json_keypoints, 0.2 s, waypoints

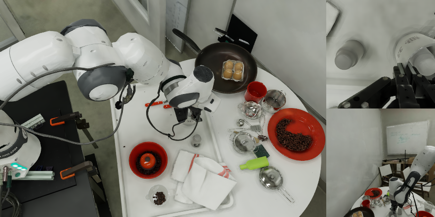R 655 8 95, 0 1 -100, 11 99 1, 8. Camera 338 -471 1252, 16 43 -89, 94 -34 0
{"arm": {"points": [654.9, 6.2, 214.6, 653.4, -6.0, 94.4, 656.3, 21.5, 94.8]}}

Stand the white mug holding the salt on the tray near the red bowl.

{"arm": {"points": [651.7, 6.7, 217.4, 650.6, -1.5, 97.2, 652.6, 18.4, 97.5]}}
